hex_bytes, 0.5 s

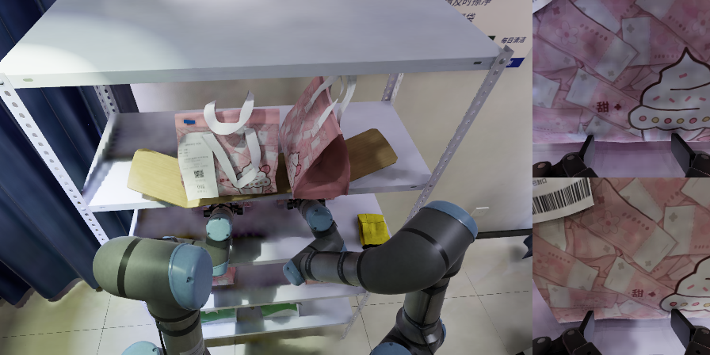R 142 1016 813, -7 65 76, 100 0 9, 88. L -158 1018 777, -7 65 76, 100 0 9, 88. Camera 1062, 0 74 67, 100 0 0

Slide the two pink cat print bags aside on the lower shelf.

81980482680082680200181280581B7FE81C803000
